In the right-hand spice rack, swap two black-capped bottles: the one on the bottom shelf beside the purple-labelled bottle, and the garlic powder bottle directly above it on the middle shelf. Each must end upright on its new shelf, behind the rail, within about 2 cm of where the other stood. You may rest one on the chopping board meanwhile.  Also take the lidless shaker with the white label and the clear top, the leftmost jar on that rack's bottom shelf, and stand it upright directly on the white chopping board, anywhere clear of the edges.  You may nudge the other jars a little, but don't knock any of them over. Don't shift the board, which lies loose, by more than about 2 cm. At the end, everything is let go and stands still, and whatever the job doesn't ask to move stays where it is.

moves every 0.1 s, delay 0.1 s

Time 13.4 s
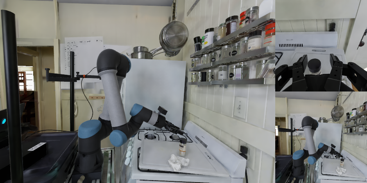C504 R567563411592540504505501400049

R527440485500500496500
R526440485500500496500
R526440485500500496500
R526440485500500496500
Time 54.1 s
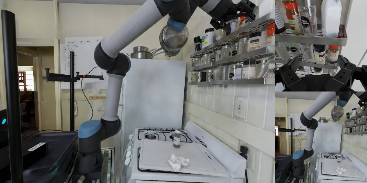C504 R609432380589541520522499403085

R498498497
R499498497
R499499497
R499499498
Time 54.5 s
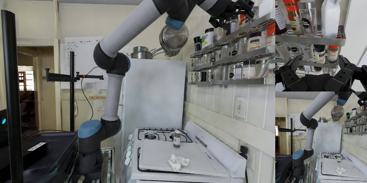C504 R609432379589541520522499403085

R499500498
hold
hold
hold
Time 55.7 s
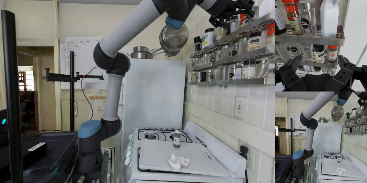C504 R609432379589541520522499402085

hold
hold
hold
hold
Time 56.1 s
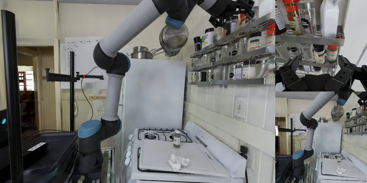C504 R609432379589541520522499402085

done
